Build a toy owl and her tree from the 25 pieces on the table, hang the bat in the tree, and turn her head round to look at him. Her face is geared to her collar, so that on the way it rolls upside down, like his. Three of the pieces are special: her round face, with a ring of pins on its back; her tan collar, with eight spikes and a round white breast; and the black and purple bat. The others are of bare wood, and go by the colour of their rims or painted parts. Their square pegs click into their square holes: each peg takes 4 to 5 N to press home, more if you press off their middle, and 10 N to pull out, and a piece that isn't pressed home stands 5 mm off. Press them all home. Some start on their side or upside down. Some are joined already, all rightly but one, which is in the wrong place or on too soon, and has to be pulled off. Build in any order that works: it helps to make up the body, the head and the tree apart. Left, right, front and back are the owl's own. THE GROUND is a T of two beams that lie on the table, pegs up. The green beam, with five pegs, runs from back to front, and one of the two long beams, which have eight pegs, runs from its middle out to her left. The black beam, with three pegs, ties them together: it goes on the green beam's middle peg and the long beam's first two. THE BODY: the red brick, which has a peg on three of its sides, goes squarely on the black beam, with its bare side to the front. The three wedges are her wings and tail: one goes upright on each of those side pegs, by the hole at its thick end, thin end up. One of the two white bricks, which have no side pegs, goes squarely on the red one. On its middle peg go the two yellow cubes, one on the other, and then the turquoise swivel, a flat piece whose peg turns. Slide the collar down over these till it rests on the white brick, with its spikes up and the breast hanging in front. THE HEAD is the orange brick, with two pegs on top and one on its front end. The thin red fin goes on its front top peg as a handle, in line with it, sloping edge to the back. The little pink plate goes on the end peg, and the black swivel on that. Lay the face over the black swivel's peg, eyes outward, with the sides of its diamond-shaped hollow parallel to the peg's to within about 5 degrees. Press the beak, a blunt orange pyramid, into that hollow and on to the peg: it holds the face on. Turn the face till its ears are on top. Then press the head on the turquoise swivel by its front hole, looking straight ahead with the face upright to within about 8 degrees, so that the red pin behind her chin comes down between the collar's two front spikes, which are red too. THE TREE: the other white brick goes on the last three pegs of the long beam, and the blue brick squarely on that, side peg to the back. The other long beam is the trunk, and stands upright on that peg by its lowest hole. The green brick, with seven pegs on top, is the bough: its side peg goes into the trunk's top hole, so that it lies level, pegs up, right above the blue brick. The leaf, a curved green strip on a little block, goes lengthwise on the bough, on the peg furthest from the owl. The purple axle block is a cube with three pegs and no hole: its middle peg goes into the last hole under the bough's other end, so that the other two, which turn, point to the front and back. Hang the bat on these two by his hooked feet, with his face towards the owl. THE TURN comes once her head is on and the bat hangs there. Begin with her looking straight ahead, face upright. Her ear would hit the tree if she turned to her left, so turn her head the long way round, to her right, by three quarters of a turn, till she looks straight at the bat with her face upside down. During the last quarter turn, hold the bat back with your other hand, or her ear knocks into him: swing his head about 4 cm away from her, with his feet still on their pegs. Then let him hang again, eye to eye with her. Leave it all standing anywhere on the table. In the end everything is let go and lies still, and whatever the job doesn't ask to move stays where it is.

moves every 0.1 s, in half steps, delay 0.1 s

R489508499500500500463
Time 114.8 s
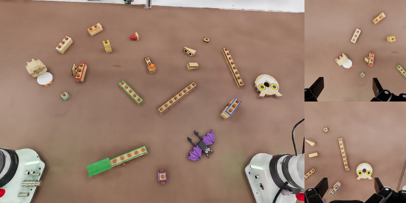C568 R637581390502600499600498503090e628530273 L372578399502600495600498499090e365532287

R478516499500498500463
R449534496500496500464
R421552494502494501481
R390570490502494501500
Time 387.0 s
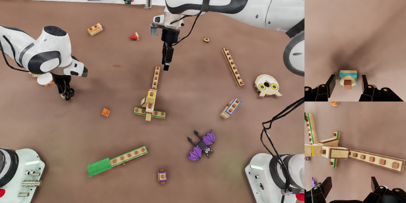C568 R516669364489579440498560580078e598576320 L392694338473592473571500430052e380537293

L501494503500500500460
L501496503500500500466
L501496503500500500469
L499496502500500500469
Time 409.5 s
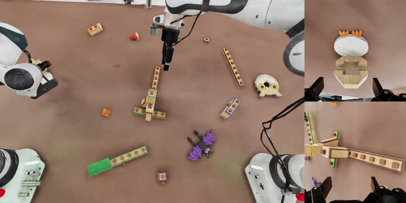C568 R516669364489579440498560580078e598576320 L360678366457572554422501438090e367530279

L493506506
L496506503
hold
hold
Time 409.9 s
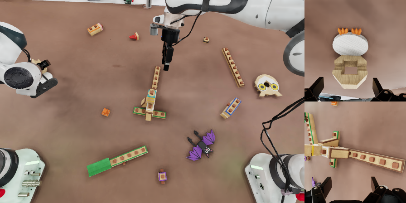C568 R516669364489579440498560580078e598576320 L358679367457573554422501437090e367530281

hold
hold
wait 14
L495508506501502503500
L487518514501504503500
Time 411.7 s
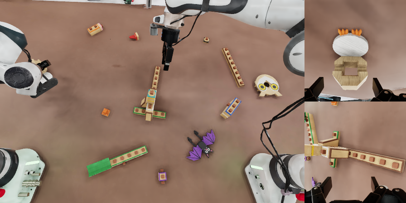C568 R516669364489579440498560580078e598576320 L359679367457573554422501437090e367530281

L479530521
L472540527
L469548528
L470552530
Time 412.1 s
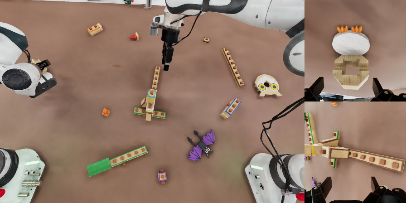C568 R516669364489579440498560580078e598576320 L357680369459572556420502439090e367531283

L476550528
L479546526
L483538518
L484530515
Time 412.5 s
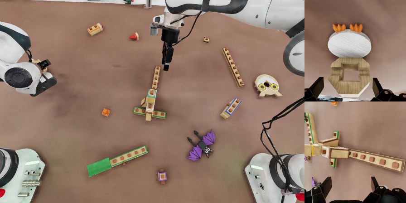C568 R516669364489579440498560580078e598576320 L355684372459572556421501439090e367533289

L487524509
L488520507
L489516506
L489516506
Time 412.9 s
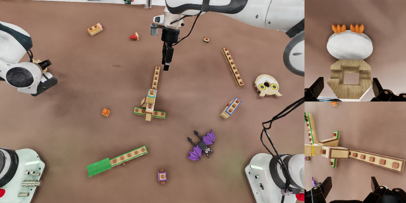C568 R516669364489579440498560580078e598576320 L355686373459572555421501439090e367534291

L489516506
L489516504
L494514504
L496510503
hold
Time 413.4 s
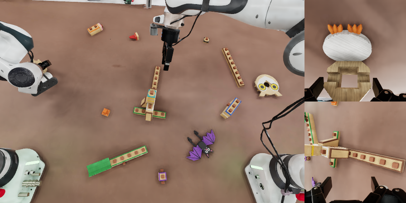C568 R516669364489579440498560580078e598576320 L353688373457572555421500438090e367535293

hold
L501494498500502500460
L501494498500502500460
L501494498500500500460
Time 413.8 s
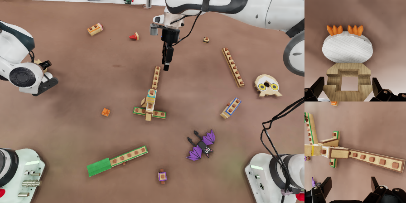C568 R516669364489579440498560580078e598576320 L353688374457572555421500439083e367536294

L500494496500500500460
L500494496500500500460
L500494496500500500460
L500494496
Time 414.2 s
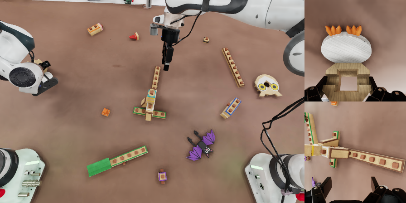C568 R516669364489579440498560580078e598576320 L353688374457572555421500439077e367536294

L500494496
L500494496
L500494496
L502494496
L502494496
L501494498
L501494498
L501496498
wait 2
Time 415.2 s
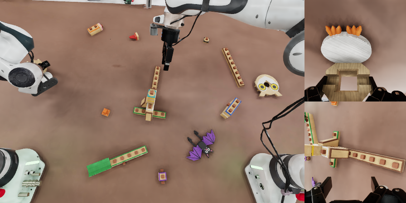C568 R516669364489579440498560580078e598576320 L353688373458572555421500439077e367536294

hold
hold
hold
R497488501502506501512 L499498502
R496474503504514500512 L499492502
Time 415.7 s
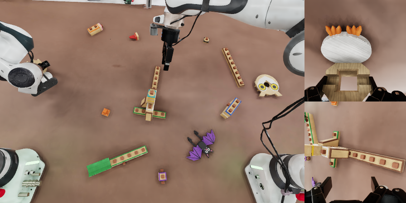C568 R516669364489579440498560580078e598576320 L353688373458572555421500439077e367535293

R492438507509532500511 L499480502
R490402506511548501500 L499466502
R492360503513566501500 L496452503501494498490
R499332497513578501500 L495442502503488499490
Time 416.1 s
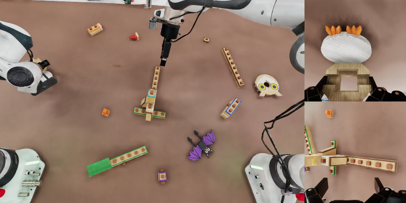C568 R512663368480581445511557581090e600571317 L354686374458572555421501439077e366535291

R506322492509586504500 L493440510508470493490
R513322486506590505500 L492444516512456488490
R516332485501592507500 L497454525518434480490
R517342488498592510500 L502462534523418475490
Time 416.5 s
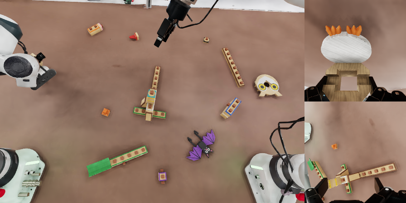C568 R507635372457582462541555572090e608551305 L352678375453572551432508427077e366532285

R513350491494592513500 L512472536524408472490
R511356494492590516500 L521482534523402469490
R507382494491580518500 L535494523521398466490
R504408495490568517500 L545506512519396465490
